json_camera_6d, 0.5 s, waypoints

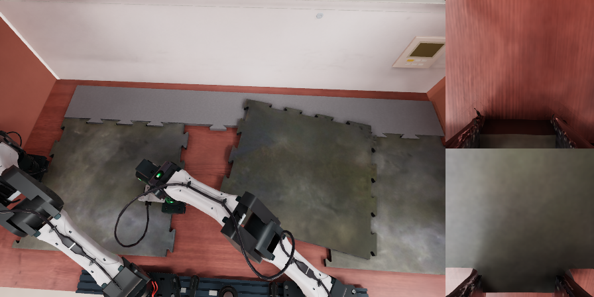R -147 181 826, -4 44 90, 6 -89 44, 44. L -635 104 867, -22 43 88, 5 -89 45, 44. Camera 832, -1 -45 -89
{"right": {"position": [-0.147, 0.181, 0.826], "rotation": [-0.998, -0.066, -0.007, 0.056, -0.894, 0.444], "gripper": 0.044}, "left": {"position": [-0.635, 0.104, 0.867], "rotation": [-0.973, -0.148, -0.176, 0.054, -0.892, 0.449], "gripper": 0.044}}

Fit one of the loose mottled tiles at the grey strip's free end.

{"right": {"position": [-0.147, 0.181, 0.826], "rotation": [-0.997, -0.077, -0.008, 0.065, -0.888, 0.454], "gripper": 0.000}, "left": {"position": [-0.636, 0.101, 0.870], "rotation": [-0.972, -0.160, -0.172, 0.065, -0.887, 0.457], "gripper": 0.000}}
